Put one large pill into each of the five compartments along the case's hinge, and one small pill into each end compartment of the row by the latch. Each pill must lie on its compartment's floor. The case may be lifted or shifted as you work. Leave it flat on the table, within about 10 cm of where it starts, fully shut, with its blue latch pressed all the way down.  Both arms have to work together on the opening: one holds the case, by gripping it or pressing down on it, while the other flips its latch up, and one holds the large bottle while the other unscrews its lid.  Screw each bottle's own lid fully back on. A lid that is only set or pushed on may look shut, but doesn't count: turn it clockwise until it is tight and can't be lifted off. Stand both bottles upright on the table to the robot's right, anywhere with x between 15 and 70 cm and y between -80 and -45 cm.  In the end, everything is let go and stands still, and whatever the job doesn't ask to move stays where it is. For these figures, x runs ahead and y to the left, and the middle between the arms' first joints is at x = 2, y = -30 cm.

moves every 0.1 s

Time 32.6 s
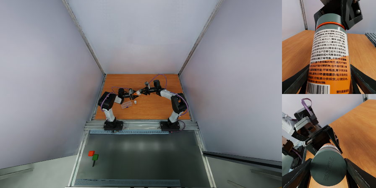C560 R495697371404527502515547587050 L487707371597511520520497402053

R495500499527479506490
R496500499527479506490
R496500498526479506490
R496500498526479506490
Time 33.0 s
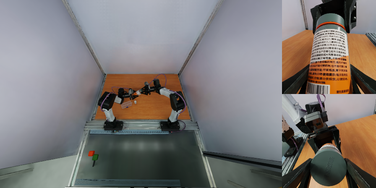C560 R495697371403523492498525597050 L487708372597511521521497402053

R497500498519484505490
R496501497512488504490 L501500497
R497501496505492502490 L501500497
R496502496501494502490 L501500498
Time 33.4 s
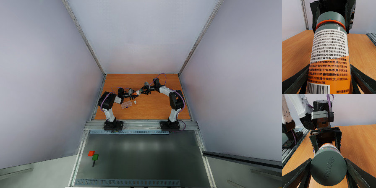C560 R495697372404523487489511599050 L486708372597511521522497402053

R500500498500496502490 L500501498
R503498499499498502490 L501501498
R507494499500499502490 L500501498
R511491500500500502490 L501500498
